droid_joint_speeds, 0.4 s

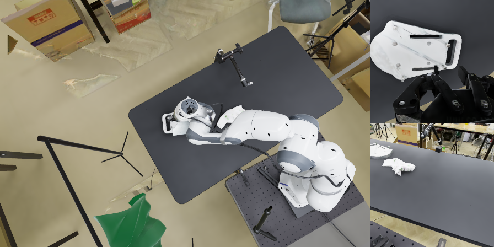R joints 24 41 15 -89 -12 142 61, 612 448 149, 16 14 -98, 31 93 18, 41. Camera 329 530 1300, 20 -10 -97, -45 -89 0

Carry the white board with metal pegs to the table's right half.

[0.14, 0.44, -0.07, 0.51, 0.01, -0.03, 0.04, 0.50]
